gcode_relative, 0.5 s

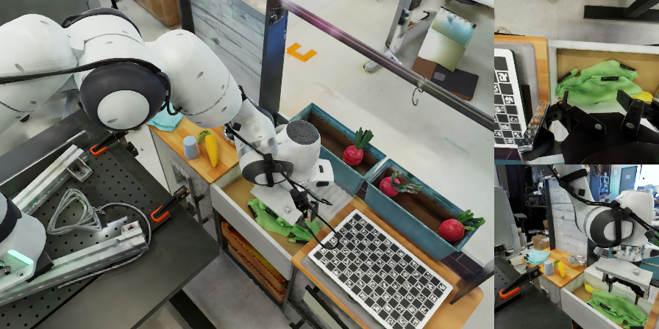R 577 -275 28, -1 -2 -100, -11 99 -2, 85. Camera 145 -595 1044, 36 42 -83, 75 -66 -1

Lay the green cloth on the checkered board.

G91 G1 X0.4 Y-0.2 Z-1.3
